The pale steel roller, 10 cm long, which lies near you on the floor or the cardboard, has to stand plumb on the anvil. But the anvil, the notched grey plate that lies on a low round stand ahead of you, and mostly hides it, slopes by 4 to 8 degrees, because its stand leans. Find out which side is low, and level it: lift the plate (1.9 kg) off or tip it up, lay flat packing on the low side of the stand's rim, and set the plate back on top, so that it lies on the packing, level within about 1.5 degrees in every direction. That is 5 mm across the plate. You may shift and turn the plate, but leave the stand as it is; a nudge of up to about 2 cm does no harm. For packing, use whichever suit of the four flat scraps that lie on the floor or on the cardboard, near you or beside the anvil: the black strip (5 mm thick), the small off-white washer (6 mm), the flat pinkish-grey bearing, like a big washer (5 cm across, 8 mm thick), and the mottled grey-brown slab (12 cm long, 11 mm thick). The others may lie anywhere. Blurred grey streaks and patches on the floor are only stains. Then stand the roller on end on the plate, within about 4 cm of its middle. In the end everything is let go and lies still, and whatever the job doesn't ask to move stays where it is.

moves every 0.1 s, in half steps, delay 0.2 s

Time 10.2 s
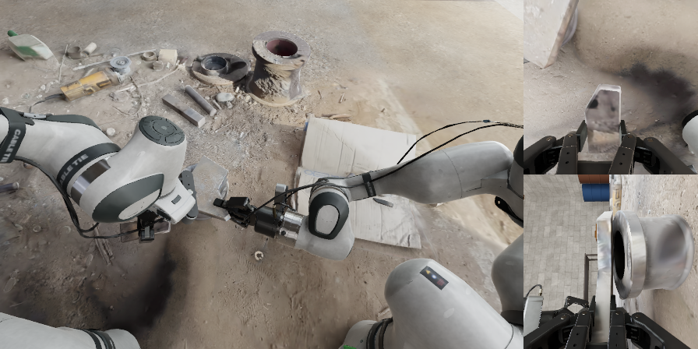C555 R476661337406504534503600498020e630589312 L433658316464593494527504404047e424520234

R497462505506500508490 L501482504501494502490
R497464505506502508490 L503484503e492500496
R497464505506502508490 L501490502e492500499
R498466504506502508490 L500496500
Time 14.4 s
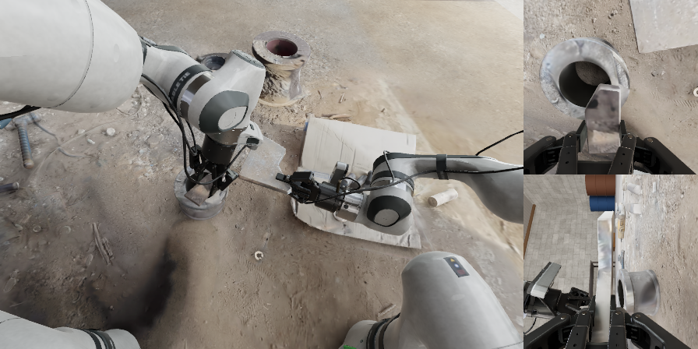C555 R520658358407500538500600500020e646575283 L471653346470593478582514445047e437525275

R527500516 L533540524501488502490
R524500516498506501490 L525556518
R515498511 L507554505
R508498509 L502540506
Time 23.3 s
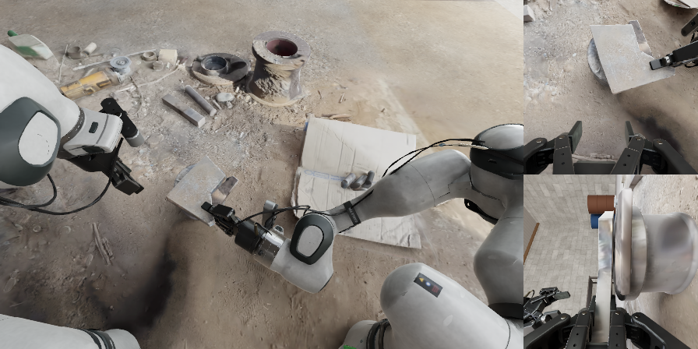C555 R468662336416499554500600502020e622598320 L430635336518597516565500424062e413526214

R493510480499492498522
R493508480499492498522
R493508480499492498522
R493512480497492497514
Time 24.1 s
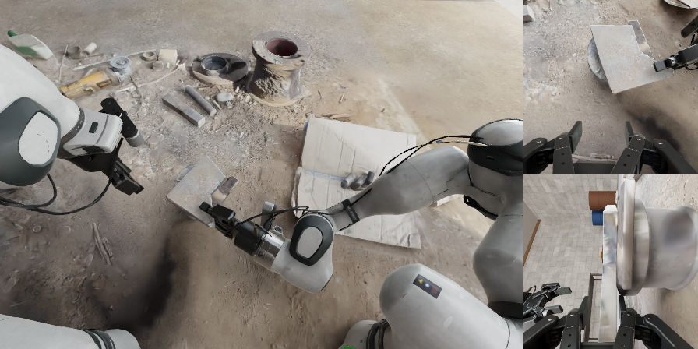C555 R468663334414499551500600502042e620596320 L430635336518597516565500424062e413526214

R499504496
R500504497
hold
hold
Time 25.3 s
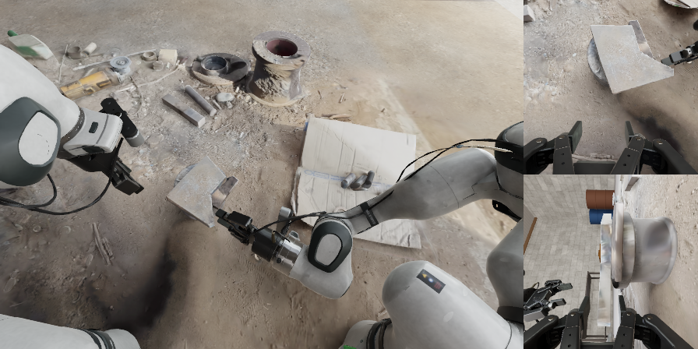C555 R481663329414500550501600501041e628588313 L430635336518597516565500424062e413526214

R523486502500488500500
R521484506500488500500
R519486504500492500500
R516490500500494503500
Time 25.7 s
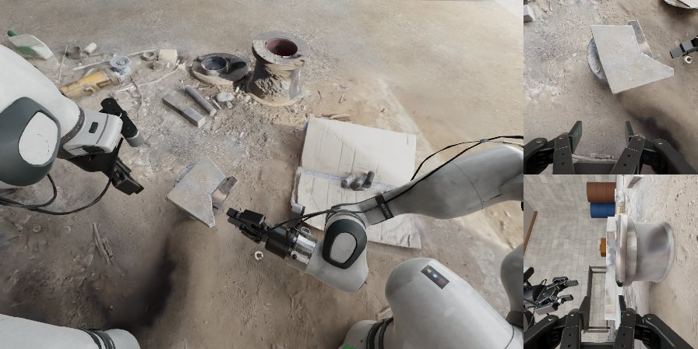C555 R487661330410500544501600502041e632581307 L430635336518597516565500424062e413526214

R514492501500494500500e517496480
R513490502500494500500
R513490502500494500500
R513490502501494502500
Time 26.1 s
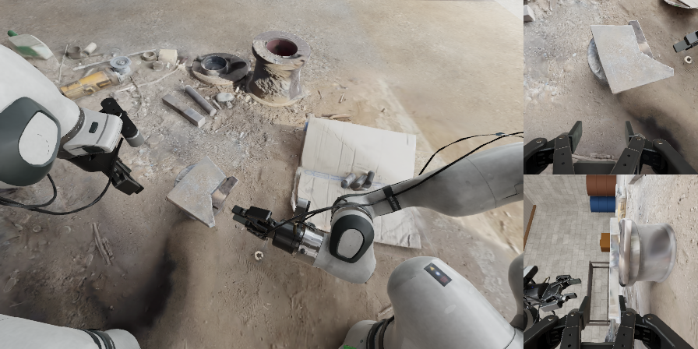C555 R489659331409500541501600501041e634577304 L430635336518597516565500424062e413526214

R507494499
R503496500
hold
hold
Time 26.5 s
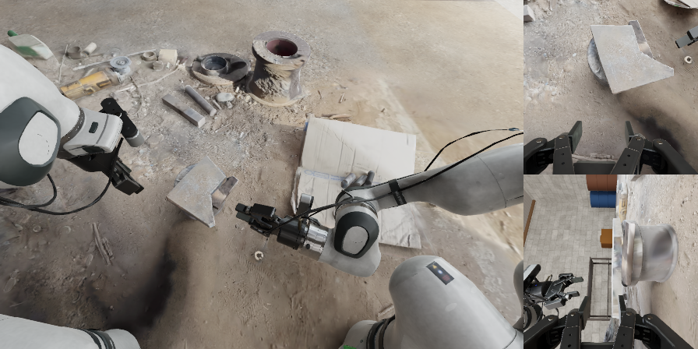C555 R491658331408500538501600502041e635575301 L430635336518597516565500424062e413526214

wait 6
R515498506497500497522
R530496511495502494522
R555490522491502489520
R565486524488502486510
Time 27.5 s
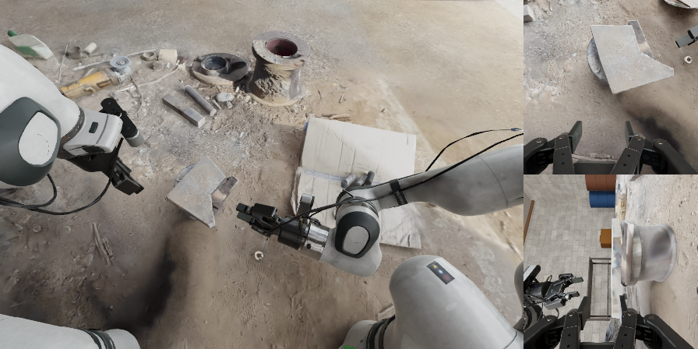C555 R493658332408502539502600500053e636571298 L430635336518597516565500424062e413526214

R569486526487502485500
R539488512492500491500e504458449
R537490510492500491500e506470448
R548492517489502491500
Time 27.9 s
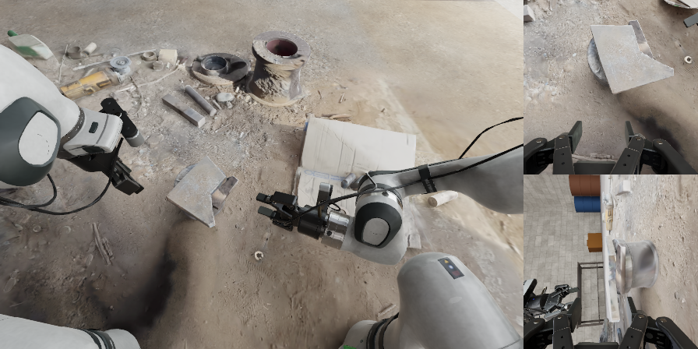C555 R506656337409513540511599493063e636559285 L430635336518597516565500424062e413526214

R571488529487502485500
R551488517491500489500
R543490511491500489500
R551494514488502489500
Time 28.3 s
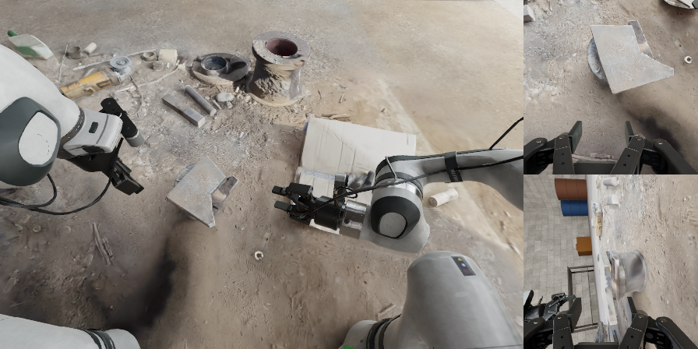C555 R518655341411524540519597485063e636551273 L430635336518597516565500424062e413526214

R572492520487502485500
R552490511491500489500
R545496507488500486500
R553500510483502483500
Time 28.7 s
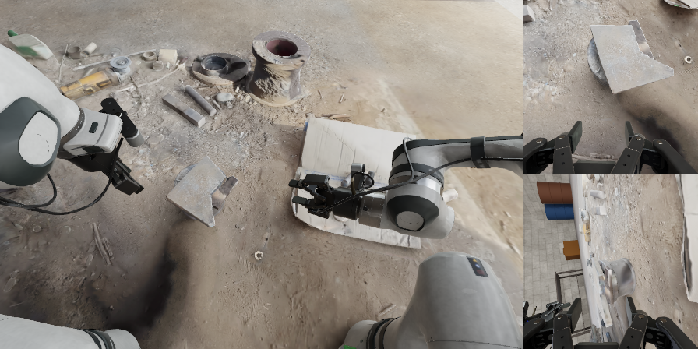C555 R529653345414534539527594478063e631543262 L430635336518597516565500424062e413526214

R561496514483502480500
R559494508483502480500
R562500505479504478500
R554500504480502480500
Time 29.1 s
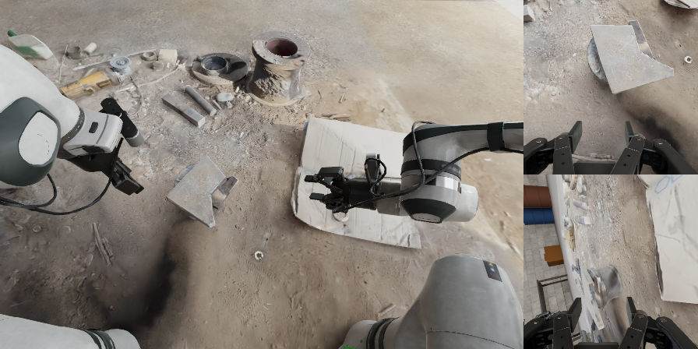C555 R541653348421548537538587467063e622535254 L430635336518597516565500424062e413526214

R552500503480502480500
R559502505479502478500
R556502505483502480500
R552500503482502481500
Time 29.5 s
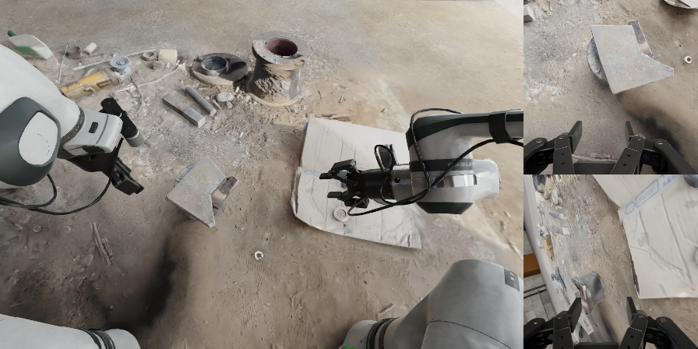C555 R555654350431565532550574455063e610528249 L430635336518597516565500424062e413526214

R561504504479504478500
R557504502480502480500
R554502504482502481500
R561504504479504478500
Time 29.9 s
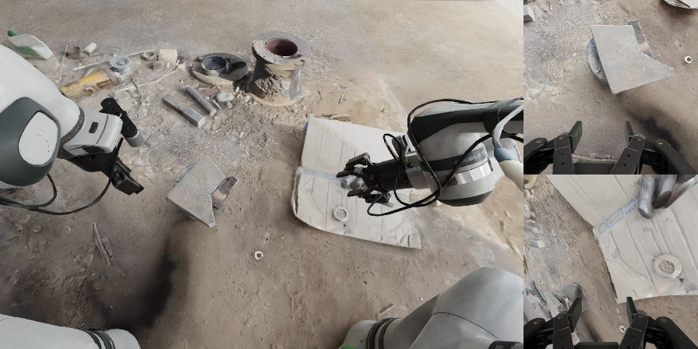C555 R567654351442578524558560445063e600524248 L430635336518597516565500424062e413526214

R555504503480502480500
R554502504480502480500
R562504505479504478500
R557504502480502480500
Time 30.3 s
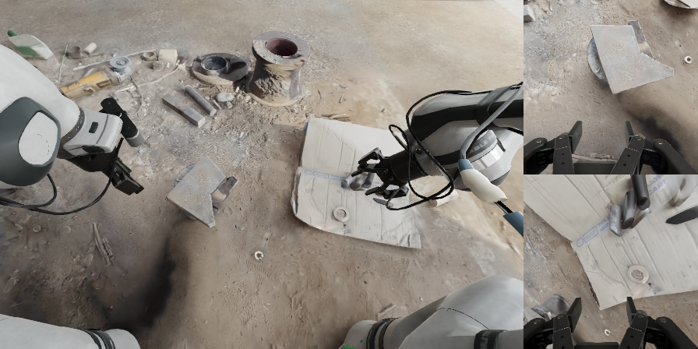C555 R579655352454588516563544437063e593522251 L430635336518597516565500424062e413526214

R554502504479502481500
R559506505479504478500
R555504503480502480500
R554504504480502480500
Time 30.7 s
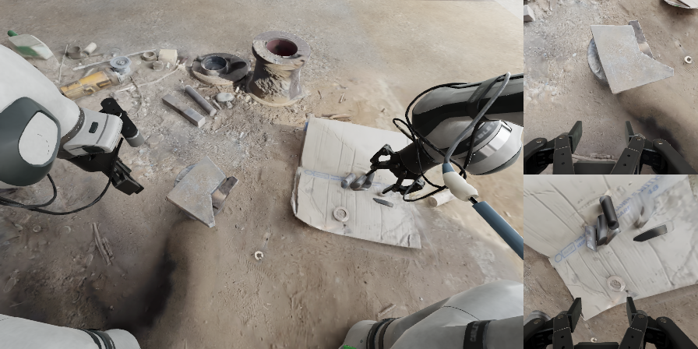C555 R592655353469595504567524430063e589521257 L430635336518597516565500424062e413526214

R561506504478504477500
R552506506482504479500
R550508507493506482500
R558508506502508480500
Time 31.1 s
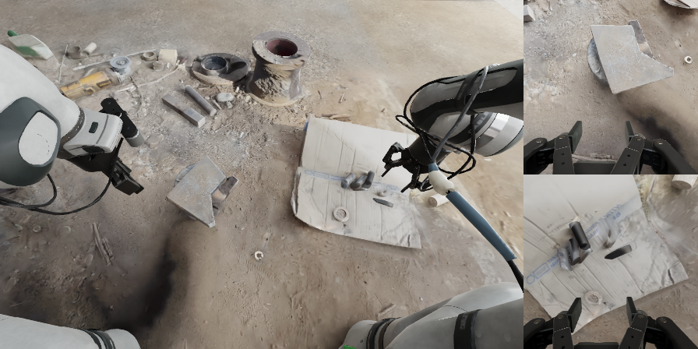C555 R605656354484598492567505426063e586522265 L430635336518597516565500424062e413526214

R562510502504508481500
R556512505508508478500
R557514509512510477500
R559514505513510478500
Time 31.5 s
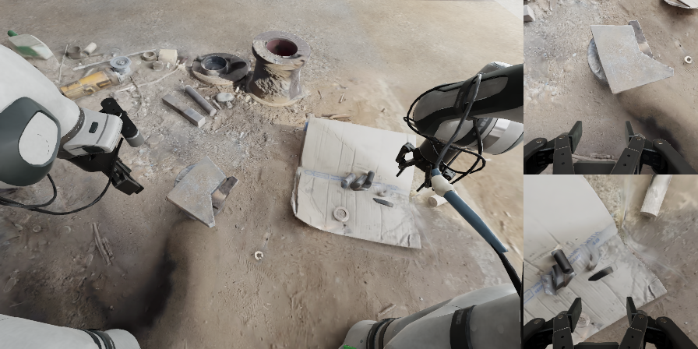C555 R617657356497600496563499422063e585522267 L430635336518597516565500424062e413526214

R558514503512510480500
R562514508513510476500
R556516508513510478500
R556520505513510478500
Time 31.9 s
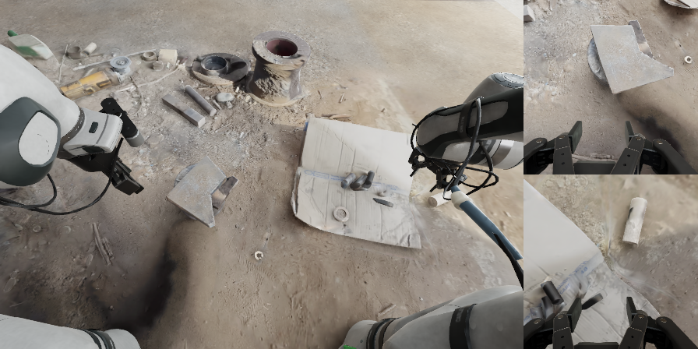C555 R630659357513599505556497417063e586522268 L430635336518597516565500424062e413526214

R562518505513512476500
R552516506510510478500
R549522506513510478500
R555524509516512476500
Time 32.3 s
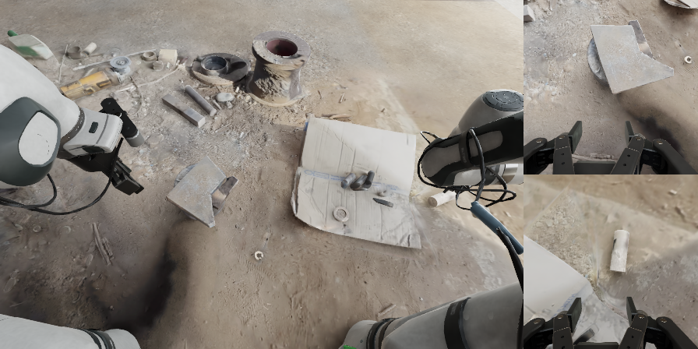C555 R643663358530595513549497413063e585524274 L430635336518597516565500424062e413526214

R546524505513508478500e494520558
R526530506507504484500e489524562
R525526508505506488500
R524532506507506489500
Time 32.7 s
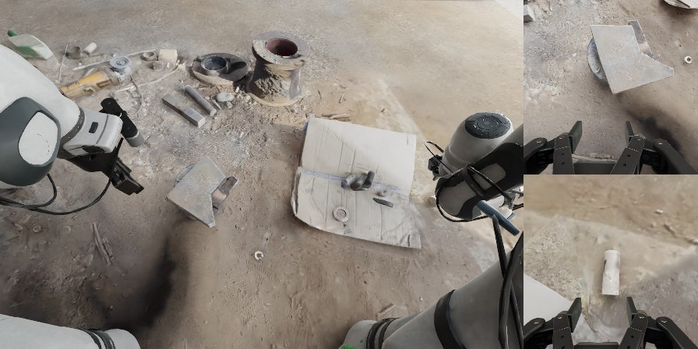C555 R651667359542589519543499410063e581528286 L430635336518597516565500424062e413526214

R512532508505504490500
R512518508504502492500
R510514505503502495500
R507510502e452542546
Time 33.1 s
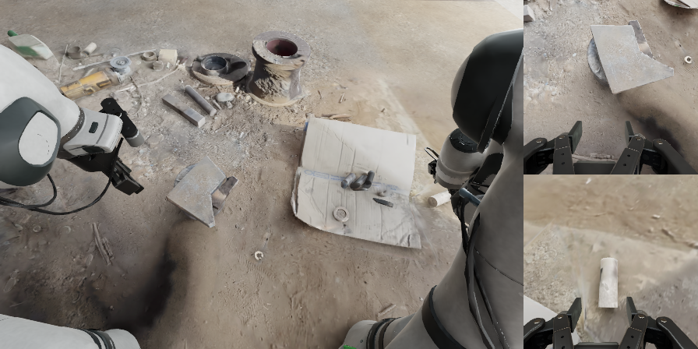C555 R655673360549585520540499408063e574535299 L430635336518597516565500424062e413526214

R504510502502500496500
R503510500502502496500e444552545
R503514500503502495500
R508514506502500493500
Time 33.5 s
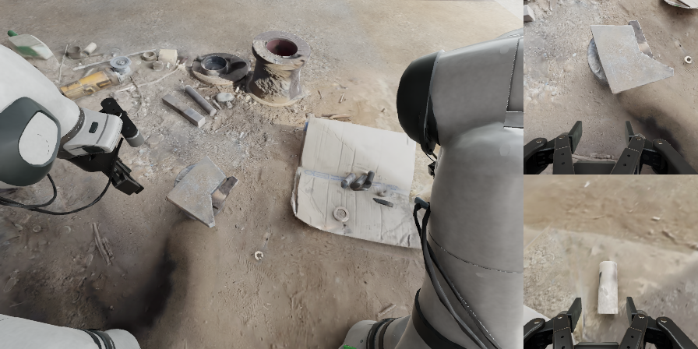C555 R656675360551584521539500408063e565544308 L430635336518597516565500424062e413526214

R504508505e482520513
Re505486490
R499496498
R501500502
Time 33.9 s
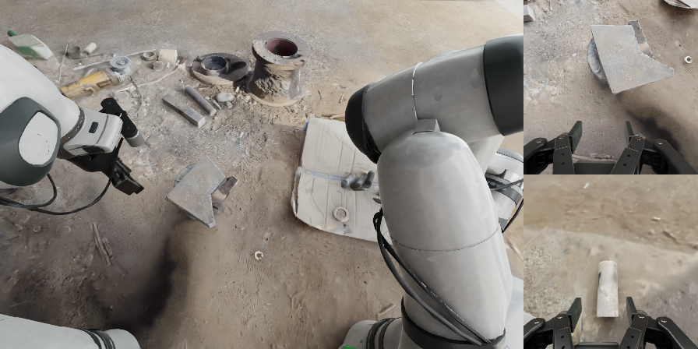C555 R657676360553582522538500408063e557553315 L430635336518597516565500424062e413526214

R498504504
R498502504
hold
hold
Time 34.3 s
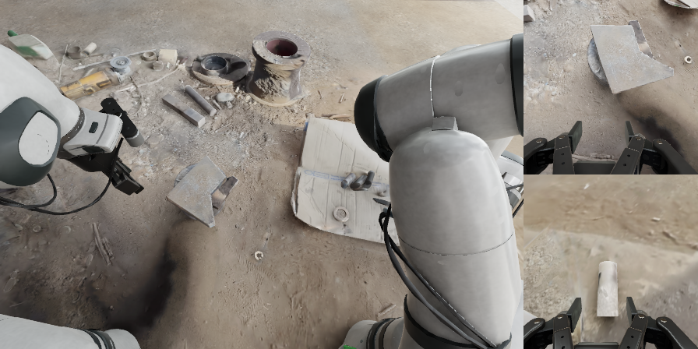C555 R657676360553582522539500408063e559551314 L430635336518597516565500424062e413526214

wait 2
R504506502
R508514501
R517532504
R525546508503502500500
R527548511
